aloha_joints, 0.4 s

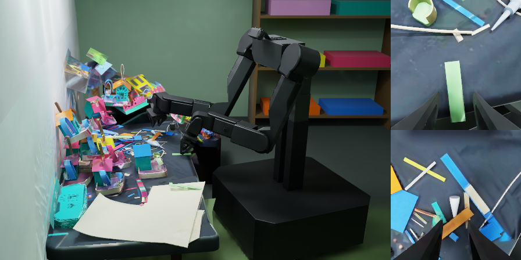R joints -32 -5 -29 -72 31 -50 83, 450 -393 58, 8 -36 -93, -98 -22 1, 32. L joints 18 9 -47 80 4 25 -75, 399 -105 22, 38 -18 -91, -40 -92 1, 44. Camera 990 1686 810, -32 -88 -34, -94 34 0
[0.321, 0.159, -0.828, 1.399, 0.072, 0.440, -1.311, 0.44, -0.567, -0.093, -0.500, -1.261, 0.539, -0.880, 1.447, 0.32]

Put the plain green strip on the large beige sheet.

[0.336, 0.151, -0.856, 1.355, 0.110, 0.472, -1.273, 0.46, -0.567, -0.093, -0.500, -1.261, 0.539, -0.880, 1.447, 0.32]
